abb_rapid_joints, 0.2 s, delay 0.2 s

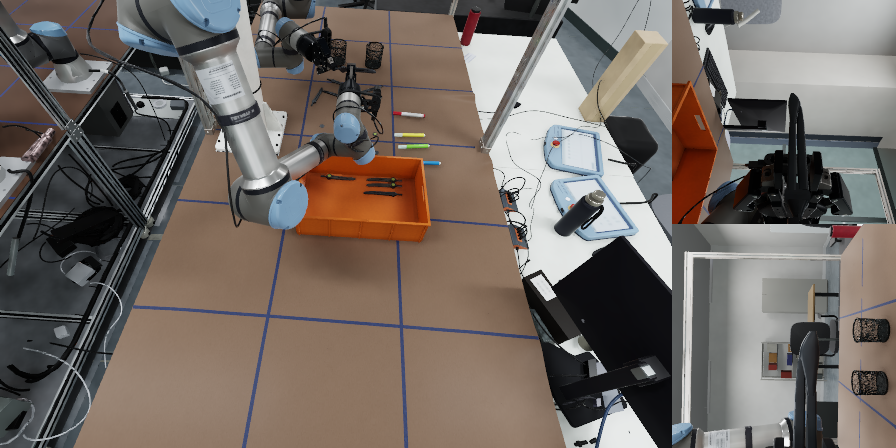R joints 36 -60 84 26 114 115, 401 -52 341, 1 100 0, 0 0 -100, 30. L joints -5 -121 -101 -181 -52 -96, 339 -35 340, 65 -76 0, 1 0 100, 5. Camera 394 -1140 1009, -1 56 -83, 100 6 3
T_ROB_R: MoveAbsJ [36.3,-60.4,84.0,26.0,113.6,115.0], vmax, fine, tool0;
T_ROB_R: g_MoveTo 30.4;
T_ROB_L: MoveAbsJ [-5.0,-120.8,-101.0,-181.0,-51.9,-96.1], vmax, fine, tool0;
T_ROB_L: g_MoveTo 5.2;

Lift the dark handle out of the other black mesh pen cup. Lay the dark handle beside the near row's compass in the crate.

T_ROB_R: MoveAbsJ [36.4,-60.4,84.0,26.1,113.6,115.0], vmax, fine, tool0;
T_ROB_R: g_MoveTo 0.1;
T_ROB_L: MoveAbsJ [-5.0,-120.7,-101.0,-181.0,-51.9,-96.1], vmax, fine, tool0;
T_ROB_L: g_MoveTo 0.1;
